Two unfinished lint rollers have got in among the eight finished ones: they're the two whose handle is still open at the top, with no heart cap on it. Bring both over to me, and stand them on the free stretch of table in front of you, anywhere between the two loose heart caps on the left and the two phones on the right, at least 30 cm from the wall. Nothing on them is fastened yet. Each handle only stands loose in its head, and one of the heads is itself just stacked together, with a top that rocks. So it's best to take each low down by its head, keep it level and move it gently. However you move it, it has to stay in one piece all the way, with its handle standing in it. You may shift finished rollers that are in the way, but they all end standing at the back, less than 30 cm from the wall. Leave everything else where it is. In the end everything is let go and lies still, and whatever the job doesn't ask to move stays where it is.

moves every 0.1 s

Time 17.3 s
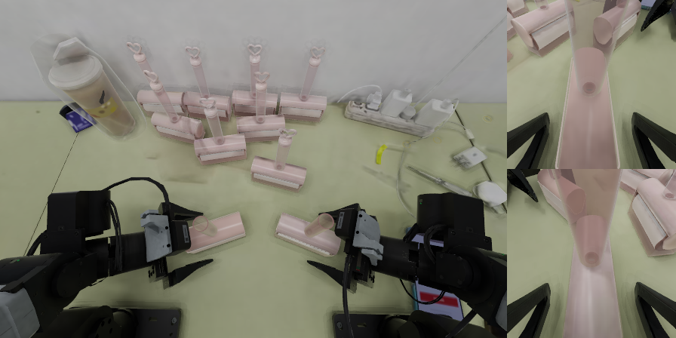C565 R530604263421555527534502594089 L477604262580554526532498405087

R503492489497497499500 L498502502
R506487490496498499500 L498502502
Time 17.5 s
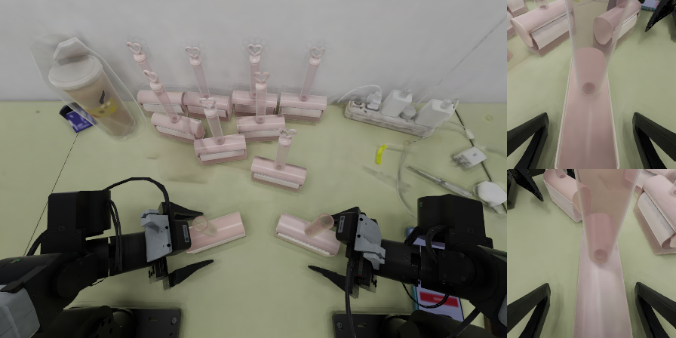C565 R530604261421556525533504594089 L477604262580554526532498405088

R508481492497499497500 L497501497498500502500
R510480492496499496500 L497499491497502501500
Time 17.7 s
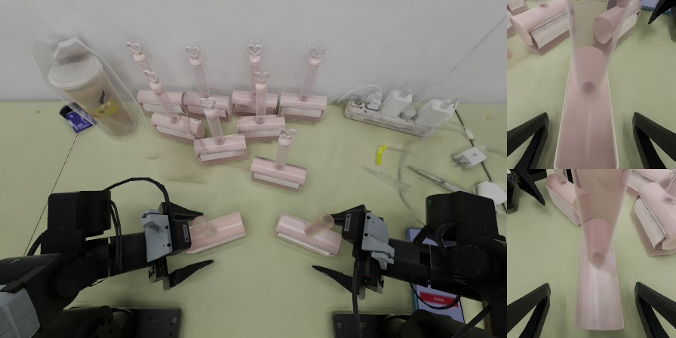C565 R532600261421556525533504594089 L477604262580554525532497405088

R510479489494499495500 L494494489496502502500
R511479488492500493500 L492488490497502502500
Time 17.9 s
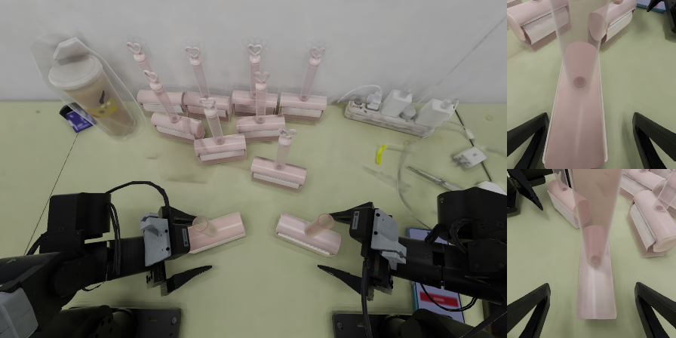C565 R533596261422557525533504594089 L476604260580556523531494405088

R511476487490500491500 L491481494499501504500
R512473487489501489500 L490480494498501505500
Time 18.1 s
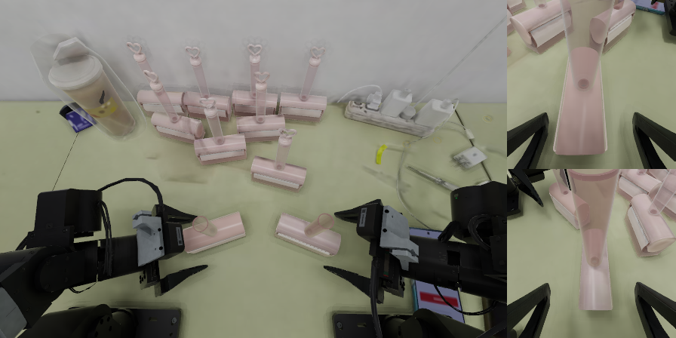C565 R534592261424560525533504594089 L475601260579556524532496405088

R513470488489501486500 L490479491496501506500
R513470489489502485500 L489478491493500507500
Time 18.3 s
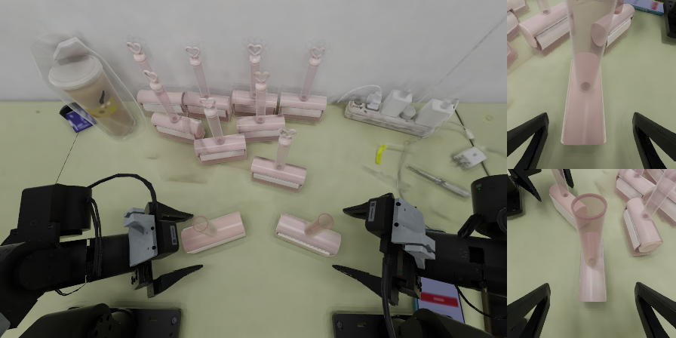C565 R536586262428565525534502594089 L473598260577559524532496405088

R511474490490502486500 L489475490492500509500
R509478492491501487500 L488472490491499511500
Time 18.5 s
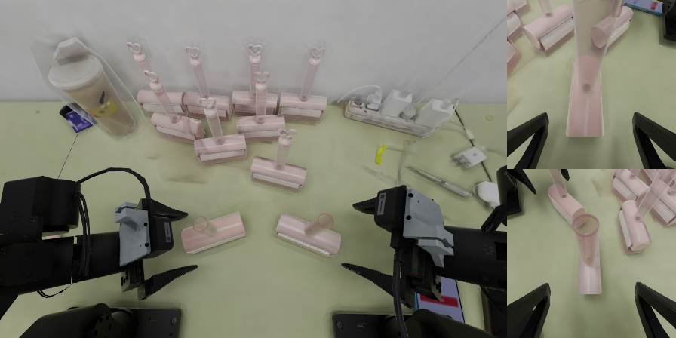C565 R538581262432569524535501594089 L472593260575562523532495406088

R507486494494500491500 L488471491492499512500
R505491497497500493500 L489473491492499512500
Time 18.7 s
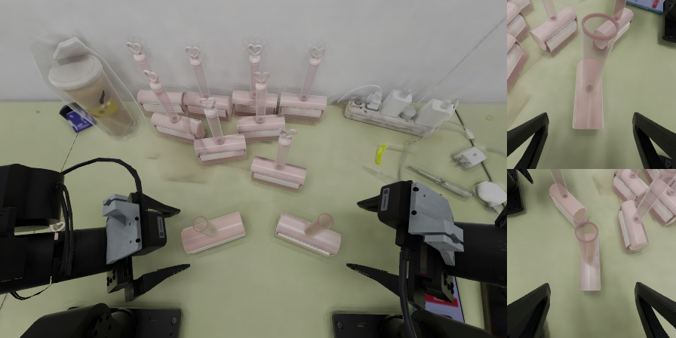C565 R538578262434572523534501594089 L470588260571566523533496406088

R505495498498500495500 L491478491493499510500
R504496498499500496500 L493483493494499509500
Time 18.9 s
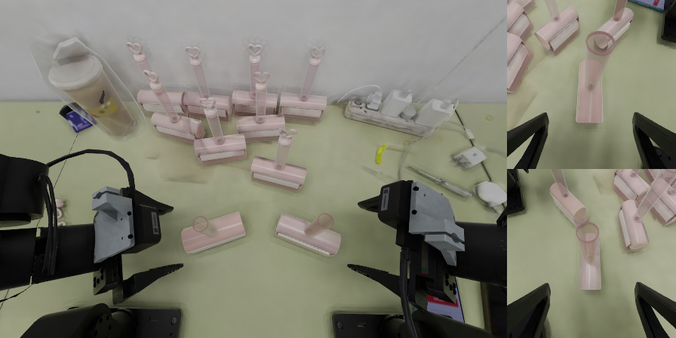C565 R538578262435572522534501594089 L469584260568570522534496406088

R504497498499500496500 L495486494495499507500
R504498498499500496500 L496487497497500506500
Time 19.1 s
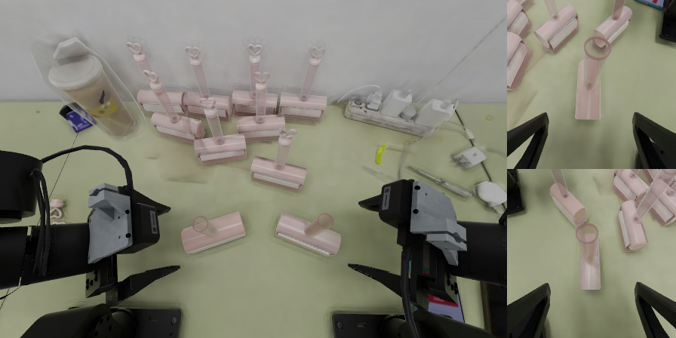C565 R538578262435572523534501594089 L469582260566572521534496406088

R504498498499500496500 L495488499498499505500
R504498498499501496500 L496491499499500504500
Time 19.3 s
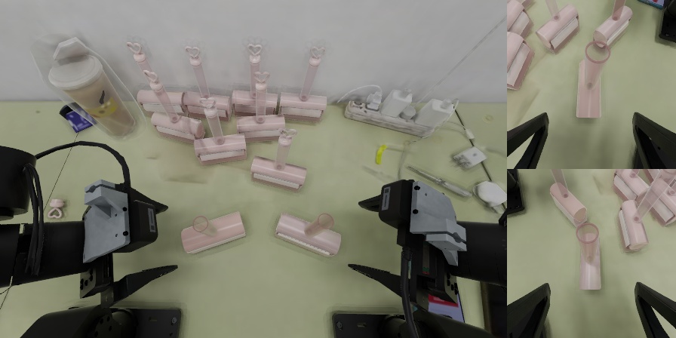C565 R538578262435573522534501594089 L468581260565573521534496406088

R504498498499501496500 L497492500500500503500
R503499498499500497500 L499491501501501503500
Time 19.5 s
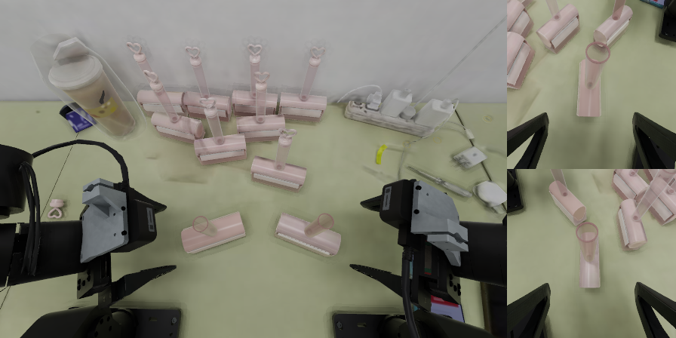C565 R539577261436574523534500594089 L468580260564574520534496406088

R502500499 L500489504503502502500
L499490504503501502500
